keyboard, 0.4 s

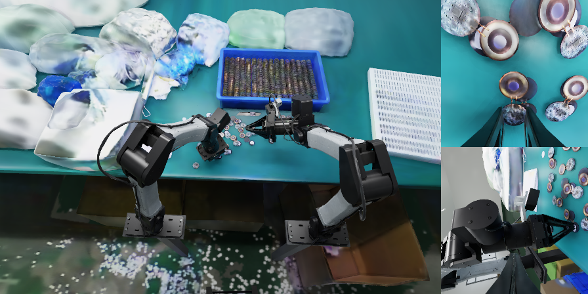R 95 739 484, -96 23 13, 23 97 -5, 0. L -27 891 452, 15 99 8, 85 -17 51, 23. Camera 906, -1 88 48, 100 1 0

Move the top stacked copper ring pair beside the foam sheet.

L> a6 r34 s12 k2 e9 l1 x11
